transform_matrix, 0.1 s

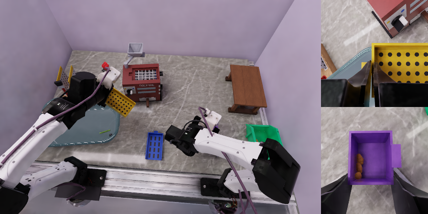R 212 -214 105, 71 -53 -47, -56 -82 8, 56. L 308 210 223, 81 -21 -54, -42 -85 -31, 3. Camera -104 -37 849, 49 3 -87, 7 -100 1
right matrix: 0.427 -0.561 0.709 0.212 -0.208 -0.824 -0.527 -0.214 0.880 0.077 -0.469 0.105; gripper: 0.056
left matrix: 0.401 -0.422 0.813 0.308 -0.478 -0.854 -0.207 0.210 0.782 -0.305 -0.544 0.223; gripper: 0.003

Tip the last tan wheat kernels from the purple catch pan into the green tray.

right matrix: 0.356 -0.641 0.680 0.218 -0.213 -0.764 -0.609 -0.239 0.910 0.072 -0.408 0.129; gripper: 0.015
left matrix: 0.478 -0.333 0.813 0.308 -0.333 -0.925 -0.183 0.184 0.813 -0.183 -0.553 0.240; gripper: 0.000
